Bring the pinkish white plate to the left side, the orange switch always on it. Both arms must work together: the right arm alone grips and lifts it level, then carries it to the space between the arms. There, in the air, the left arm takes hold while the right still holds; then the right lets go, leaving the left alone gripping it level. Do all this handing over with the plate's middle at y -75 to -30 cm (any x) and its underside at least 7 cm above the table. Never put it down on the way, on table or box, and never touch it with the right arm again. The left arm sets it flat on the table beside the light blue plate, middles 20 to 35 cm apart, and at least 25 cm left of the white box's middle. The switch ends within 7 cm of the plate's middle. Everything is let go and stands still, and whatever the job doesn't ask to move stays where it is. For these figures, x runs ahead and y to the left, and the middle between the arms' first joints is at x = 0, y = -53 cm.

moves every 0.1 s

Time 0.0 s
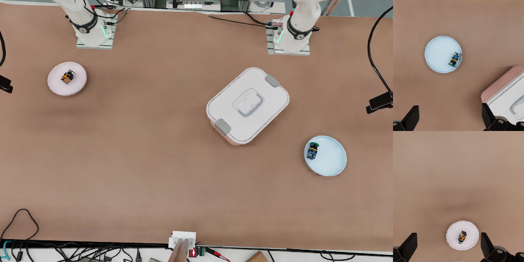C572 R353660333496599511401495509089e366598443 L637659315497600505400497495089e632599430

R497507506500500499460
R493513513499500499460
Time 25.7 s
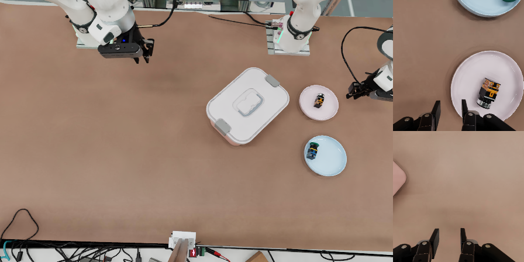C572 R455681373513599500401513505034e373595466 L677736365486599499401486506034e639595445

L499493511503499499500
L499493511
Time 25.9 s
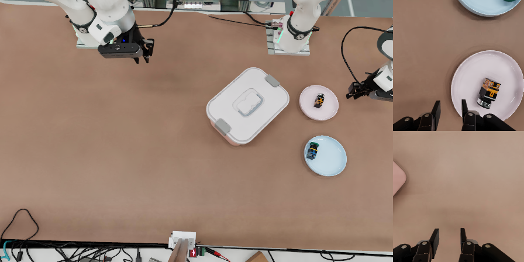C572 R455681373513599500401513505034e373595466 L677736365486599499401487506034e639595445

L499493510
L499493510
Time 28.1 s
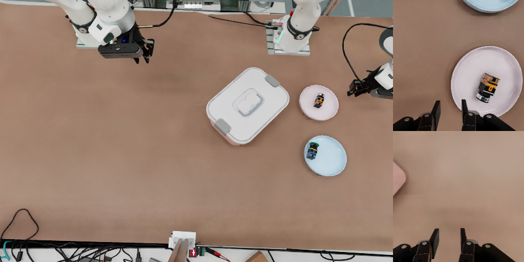C572 R455681373513599500401513505034e373595466 L677734367487599501401487504034e638595447

L498501501
L498501501
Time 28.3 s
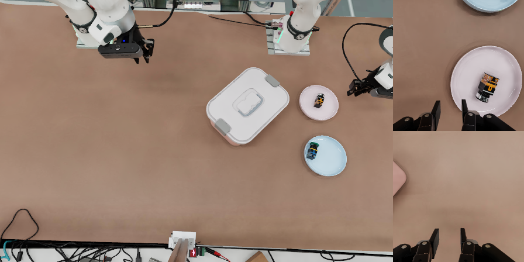C572 R455681373513599500401513505034e373595466 L677734368487599501401487504034e638595448

L499501500
L499501500
L499501500
L498501500
L498501500
L498501500
L498501500
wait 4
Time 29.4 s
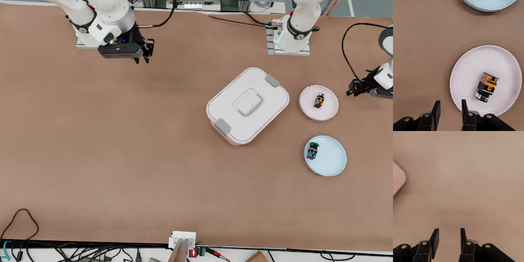C572 R455681373513599500401513505034e373595466 L677734368487599501401487505034e638595448

hold
hold
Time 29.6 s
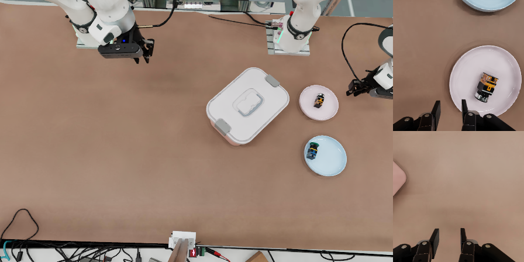C572 R455681373513599500401513505034e373595466 L676734368487599501401487505034e638595448

hold
hold
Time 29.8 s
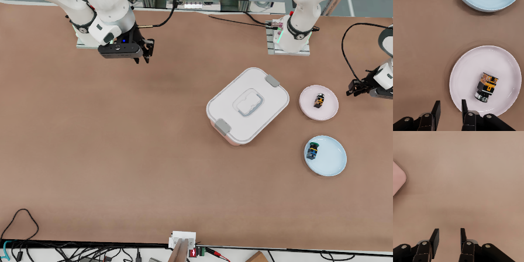C572 R455681373513599500401513505034e373595466 L676734368487599501401487505034e638595448

hold
hold
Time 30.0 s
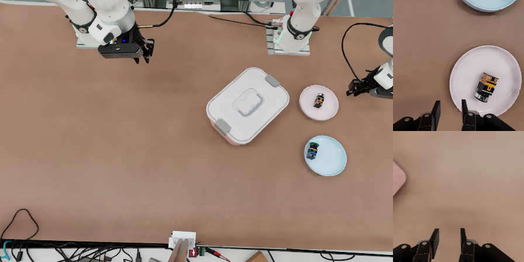C572 R455681373513599500401513505034e373595466 L676734368487599501401487504034e638595448

hold
hold
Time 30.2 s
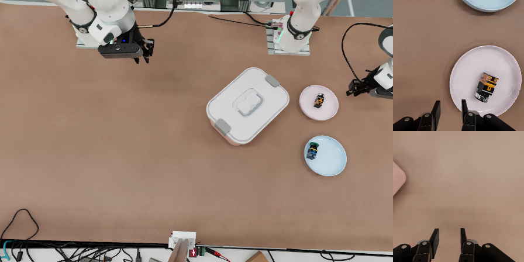C572 R455681373513599500401513505034e373595466 L676734368487599501401487505034e638595448

hold
hold
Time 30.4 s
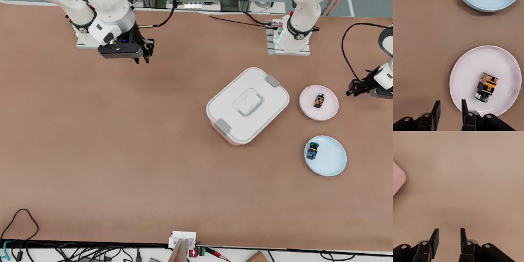C572 R455681373513599500401513505034e373595466 L676734368487599501401487505034e638595448

hold
hold
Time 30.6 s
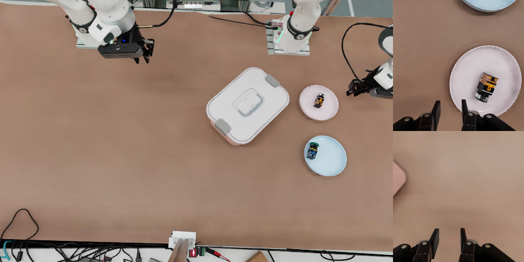C572 R455681373513599500401513505034e373595466 L676734368487599501401487505034e638595448

done
